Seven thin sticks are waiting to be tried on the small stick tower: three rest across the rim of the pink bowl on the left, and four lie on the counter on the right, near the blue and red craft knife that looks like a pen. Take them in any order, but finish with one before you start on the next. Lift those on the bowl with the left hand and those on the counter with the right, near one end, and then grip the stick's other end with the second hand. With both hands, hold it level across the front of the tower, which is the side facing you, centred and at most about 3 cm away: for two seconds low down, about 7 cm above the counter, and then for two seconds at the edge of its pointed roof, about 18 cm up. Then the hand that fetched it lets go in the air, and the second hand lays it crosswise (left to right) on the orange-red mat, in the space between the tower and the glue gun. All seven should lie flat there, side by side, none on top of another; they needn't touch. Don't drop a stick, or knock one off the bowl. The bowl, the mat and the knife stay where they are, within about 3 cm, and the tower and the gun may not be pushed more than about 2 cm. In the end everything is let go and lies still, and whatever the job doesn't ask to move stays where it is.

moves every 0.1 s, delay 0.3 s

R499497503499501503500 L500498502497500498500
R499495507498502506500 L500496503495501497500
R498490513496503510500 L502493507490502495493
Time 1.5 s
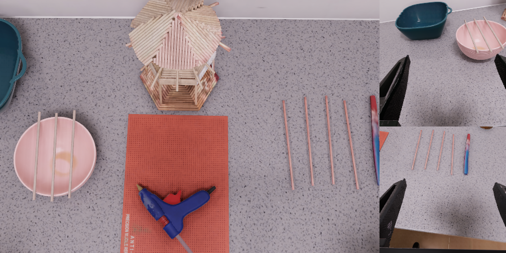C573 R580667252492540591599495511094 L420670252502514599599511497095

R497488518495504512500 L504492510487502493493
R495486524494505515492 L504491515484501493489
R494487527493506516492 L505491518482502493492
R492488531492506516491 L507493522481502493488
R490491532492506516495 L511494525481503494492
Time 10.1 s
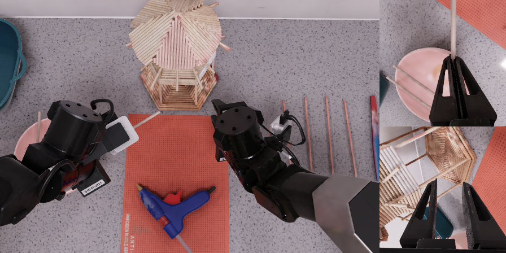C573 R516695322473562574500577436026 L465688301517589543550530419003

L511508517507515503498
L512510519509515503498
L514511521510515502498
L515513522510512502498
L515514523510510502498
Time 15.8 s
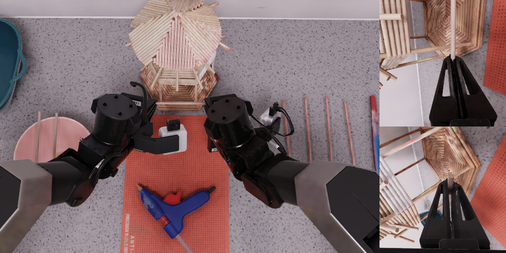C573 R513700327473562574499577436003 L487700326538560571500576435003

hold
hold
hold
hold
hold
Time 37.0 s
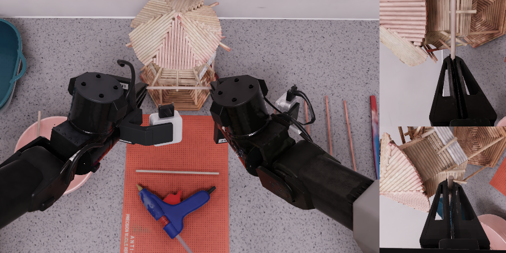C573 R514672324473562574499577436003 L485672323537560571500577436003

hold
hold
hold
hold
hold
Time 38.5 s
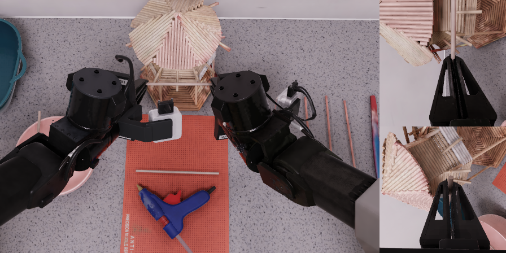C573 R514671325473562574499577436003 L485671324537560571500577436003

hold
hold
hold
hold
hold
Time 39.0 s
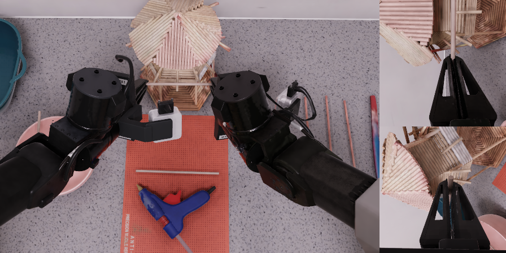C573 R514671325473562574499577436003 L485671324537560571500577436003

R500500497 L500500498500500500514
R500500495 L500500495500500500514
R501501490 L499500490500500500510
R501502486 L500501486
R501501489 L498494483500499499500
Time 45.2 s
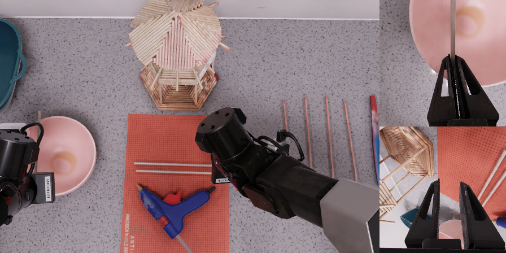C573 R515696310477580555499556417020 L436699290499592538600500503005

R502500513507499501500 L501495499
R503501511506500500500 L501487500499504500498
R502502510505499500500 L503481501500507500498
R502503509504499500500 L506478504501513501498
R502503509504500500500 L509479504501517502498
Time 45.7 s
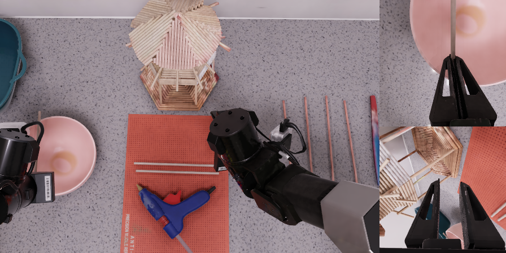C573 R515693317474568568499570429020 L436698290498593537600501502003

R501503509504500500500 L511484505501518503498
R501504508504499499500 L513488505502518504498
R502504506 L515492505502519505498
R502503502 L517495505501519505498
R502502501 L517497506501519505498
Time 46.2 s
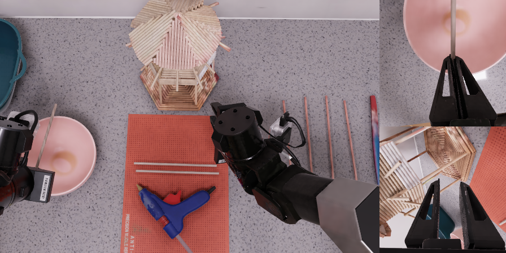C573 R515693321473563573499576435020 L439690292504593537597505478003

R501502501 L517499506502519505498
R501501502 L518500507503519505498
R501501502 L519500508503519505498
R501501501 L520500509504518505498
L520501510504518505498
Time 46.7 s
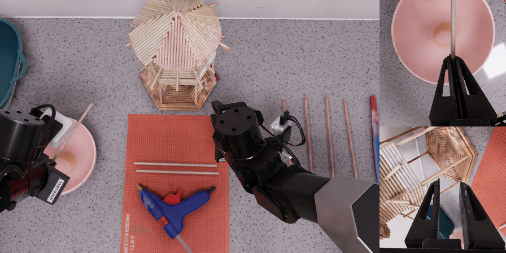C573 R516694321473562574499576436020 L446688294508592539584514448003

L520501510505519505498
L520502511505518504498
L520503512506518504498
L520503513506518504498
L521504513506518504498
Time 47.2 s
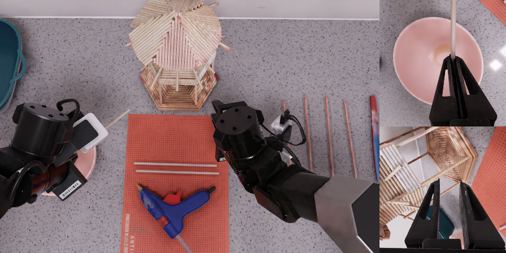C573 R516694322473562574500577436020 L455688298514590542562525425003

L522505515507518504498
L523506516508517503498
L523507517508517503498
L524509519509517503498
L525511521510516502498
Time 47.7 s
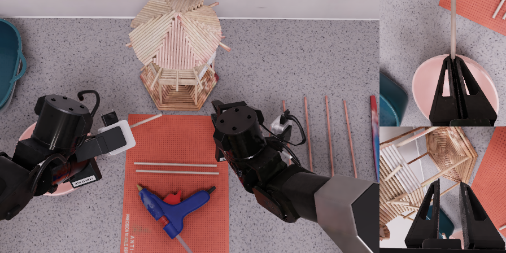C573 R516694322473562574500577436020 L464690305521586547534539414003

L525512521510513502498
L524513521510511502498
L521512519509509502498
L518511517509507501498
L515509513508505500498
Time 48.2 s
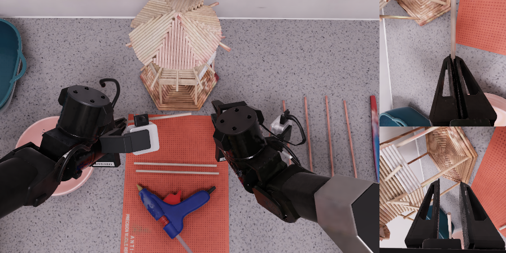C573 R516694322473562574500577436020 L475693315531578554510554417003

L513508510507503500498
L511508506505503501498
L511507505505503501498
L509506505505502501498
L508506504505501501498
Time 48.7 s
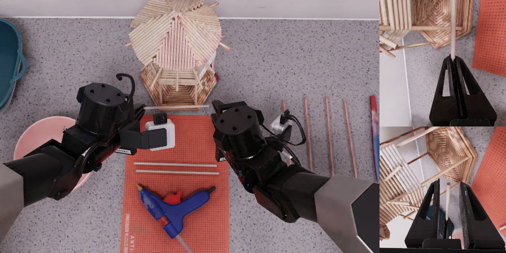C573 R516694322473562574500577436020 L482697322536570562503565424003

L506504501503501501498
L506504501503501501498
L507503503504501501498
L506503501503501501498
L506504500503501501498
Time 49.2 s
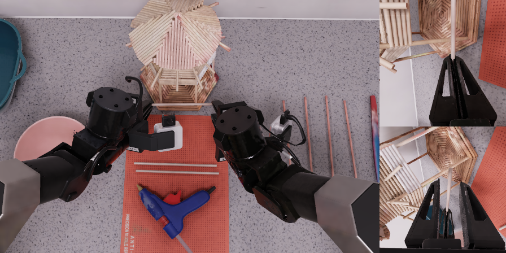C573 R516694322473562574500577436020 L486699325537565567501571430003

L507503501505501501498
L506503500504501501498
L504504498
L502502499
L502501499
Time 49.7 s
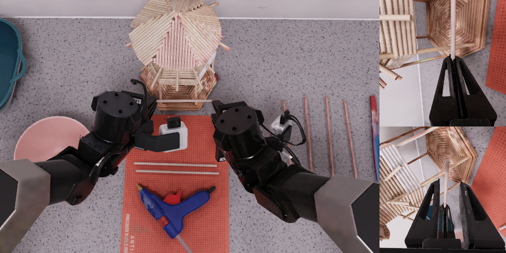C573 R516694322473562574500577436020 L488699327538560571501576435003

L502501499
L502501499
L502501499
hold
hold
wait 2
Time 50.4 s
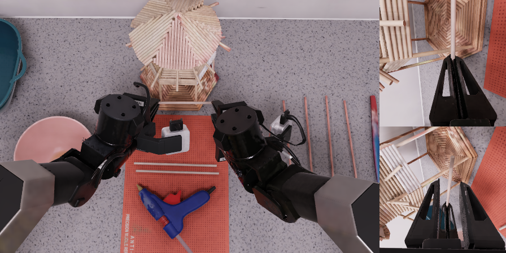C573 R516694322473562574500577436020 L489700326538559571500577436003

R499504503
R498508506
R497510507
R496509507
R496506507
R496505507
R497503505
R497502504
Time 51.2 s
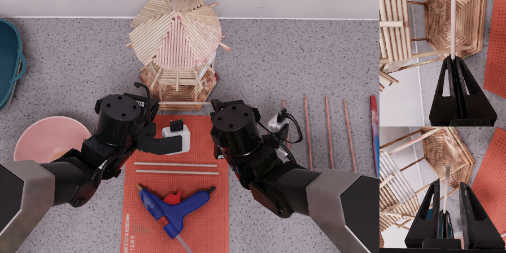C573 R516698324474562574500576435020 L489700326538559571500577436003

R497503505
R496503506
R497504506
R497502504500500501480
R498501502500500501480
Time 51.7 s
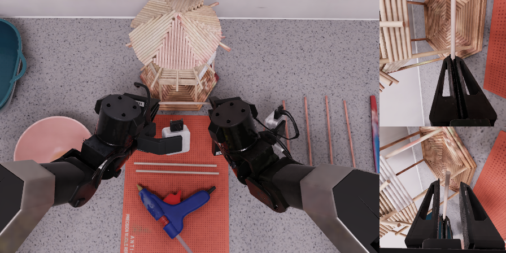C573 R515700326474562574500576435020 L489700326538559571500577436003

R498499501500500501491
hold
hold
R498499500
R498499500
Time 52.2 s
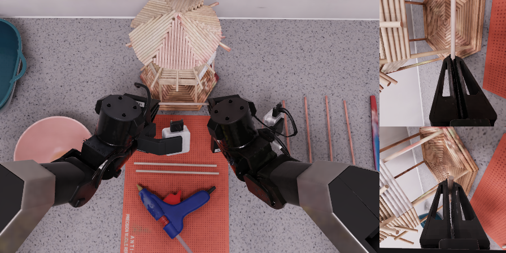C573 R515700327474562574500577436003 L489700326537560571499577436003

hold
hold
hold
hold
hold
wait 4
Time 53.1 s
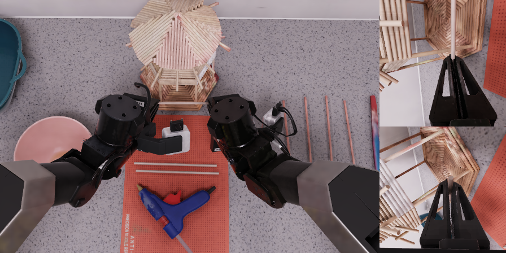C573 R515700327474562574499577436003 L488700326537560571500577436003

hold
hold
hold
hold
hold
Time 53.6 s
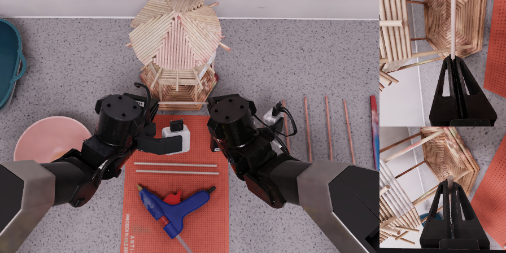C573 R515700327474562574499577436003 L488700326537560571500577436003

hold
hold
hold
hold
hold
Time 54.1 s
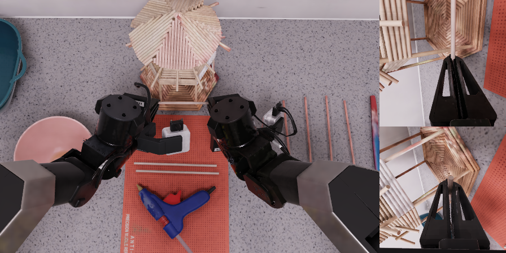C573 R515700328474562574499577436003 L488700326537560571500577436003

hold
hold
hold
R500496494 L500496493
R500491487 L500491487
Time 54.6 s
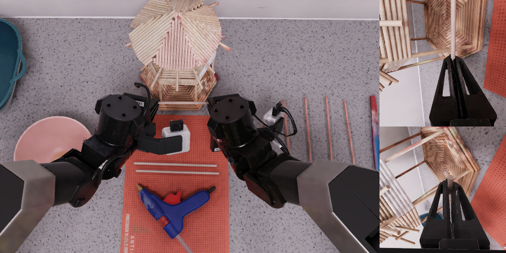C573 R515700328474562574499577436003 L488700326537560571500577436003

R500479481 L502479480
R501468478 L503468477
R501456485 L503456484
R500449492 L503449491
R500450504 L502450504
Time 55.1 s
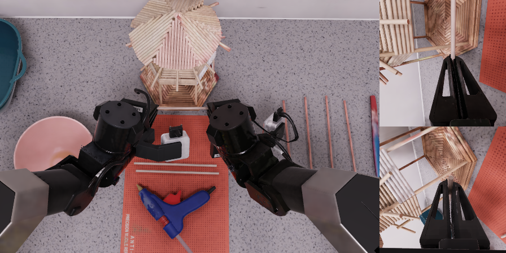C573 R514696323473562574499576435003 L488696322537560571500576436003

R500454511 L501454511
R500467514 L501467514
R500477514 L501477513
R500490508 L501489508
R499497503 L501497504
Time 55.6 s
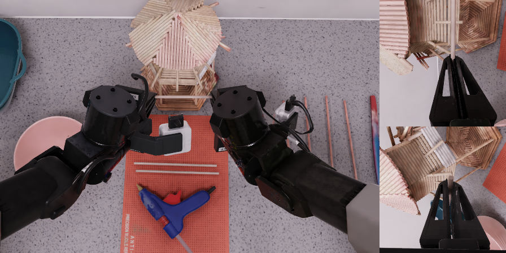C573 R515676322474562574499576435003 L488675321537560571500577436003

R499503500 L501502501
R499502500
hold
hold
hold
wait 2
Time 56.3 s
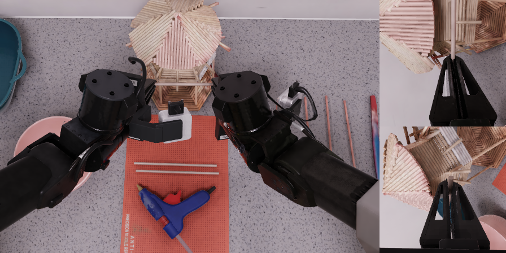C573 R515671325474562574499577436003 L488671324537559572500577436003

hold
hold
hold
hold
hold
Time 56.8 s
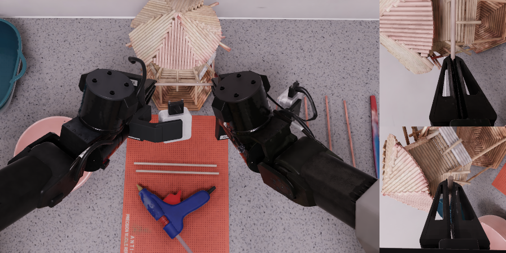C573 R515672325474562574499577436003 L488671324537559572500577436003

hold
hold
hold
hold
hold
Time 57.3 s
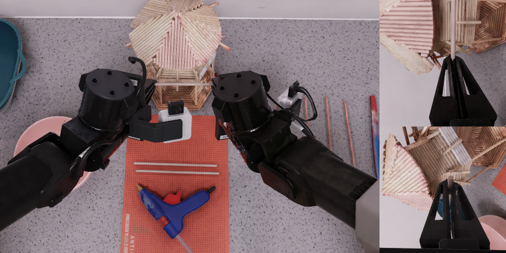C573 R515672325474562574499577436003 L488671324537559571500577436003

hold
hold
hold
hold
hold
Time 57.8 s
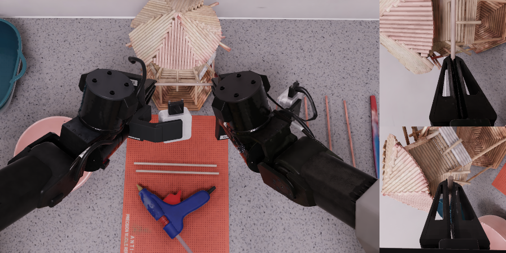C573 R515672325474562574499577436003 L488671324537559571500577436003

hold
hold
R500500497 L500500497499500500514
R500500495 L500500495499500500514
R501501490 L500499490500500500510
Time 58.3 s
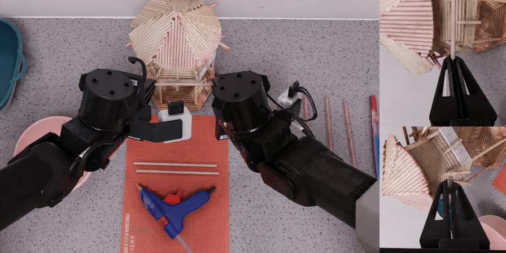C573 R515672325474562574499577436003 L488671324537559571500577436003

R502502486 L500499486
R502502489499500500498 L497495483
R502502494 L493490483
R502509493495501499498 L485488483
R502515488491502499498 L479488483
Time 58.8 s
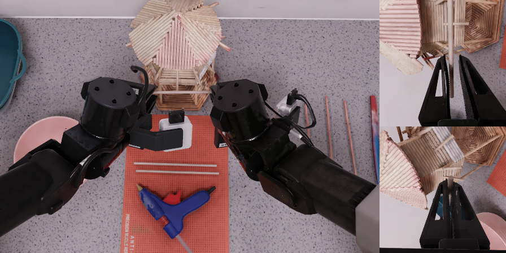C573 R514673321473563573500576435003 L489673320538561570498576435016

R501522481487502498498 L477491486
R500525478486502498498 L477493490
R500528475484501497498 L480496494
R500529475483501497498 L482497495
R500528479482502497498 L485497497
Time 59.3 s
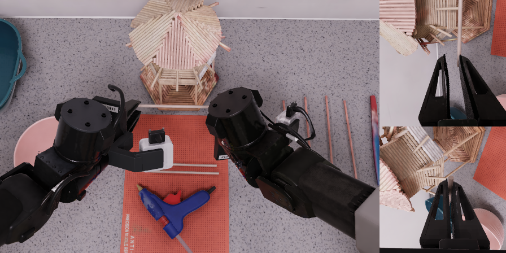C573 R514678316475571565498567426003 L482670312538561570499576435016

R500529482482502497498 L486497497
R500530489481501497498 L487497498
R501532494481501497498 L488497498
R502533500482503497498 L489497499
R503535502483503496498 L490497499
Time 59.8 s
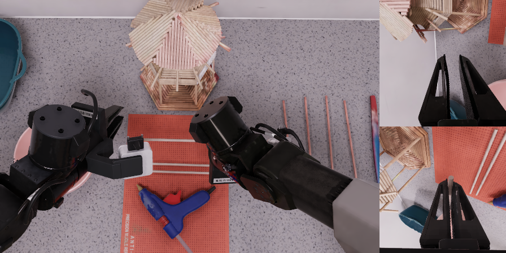C573 R513692305477588541498541409003 L475670310538561570499576435016

R503535503487502497498 L490497499
R503534502490501497498 L490497499
R503527500493501498498 L493497500
R502521501496501498498 L495497501
R502514501 L497497500
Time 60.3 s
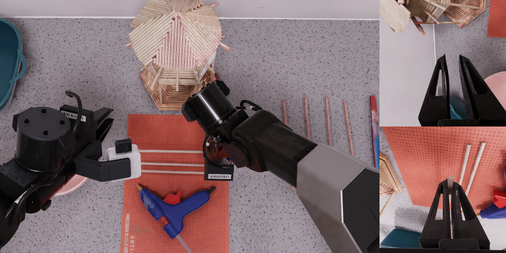C573 R513706304480597516497516401003 L472670309538561570499576435016

R502509501 L497497500
R502505501500500500514 L498497500
R503502501500500500508 L498497500
R503500500 L498498500
R503497500
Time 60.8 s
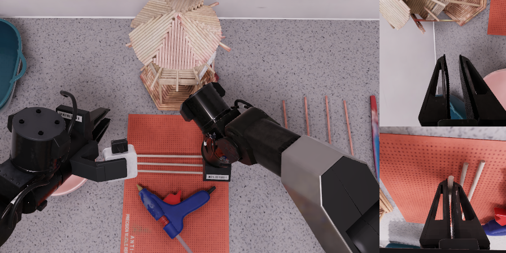C573 R513714304481598511497510401004 L471670309538561570499576435016

R503490500
R503484500
R508478504500494497510
R515475508500487496510
R524481512500485495506
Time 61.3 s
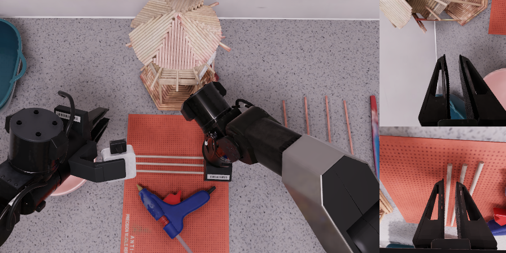C573 R513713303481598510497509400011 L470669309538560570499576435016

R530489513499484494500
R534494512499484494500
R536497513500486495500
R538499511499487495500
R539498511500487495500
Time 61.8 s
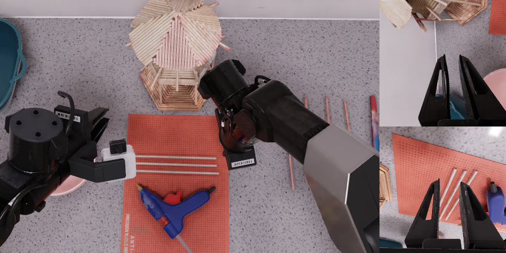C573 R522704307487599505524508403020 L470669309538560570499576435016

R538498512500488496500
R539498511501489496500
R539498510501489496500
R539498510501489496500
R539499510501489496500
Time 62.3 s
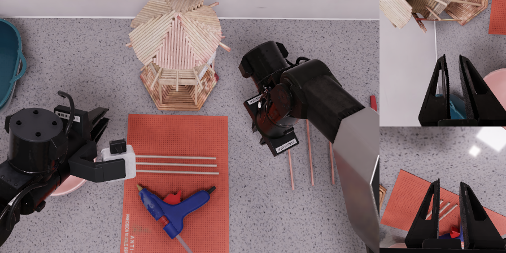C573 R539704312492600502549506413020 L470669309538560570499576435016

R540500510501489496500
R540500510501489497500
R539499510501489497500
R539500510501489497500
R538500510501489497500
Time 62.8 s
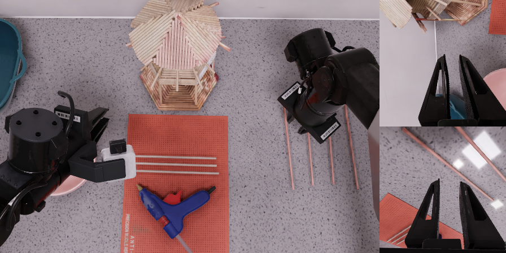C573 R556703317497600503568504427020 L470669309538560570499576435016

R539501511501488497500
R538501512502487497500
R537503512501487497500
R535504511501487498500
R531505511501488498500
